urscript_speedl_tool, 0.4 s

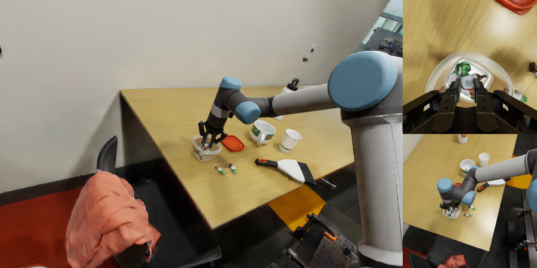R 206 596 816, 0 100 0, 90 0 -44, 19. Camera 661, 17 56 81, 96 -29 0

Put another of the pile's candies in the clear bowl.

speedl(in_tool([-0.002, 0.049, -0.096, -0.01, 0.00, -0.18]), a=5)
rq_move(165)
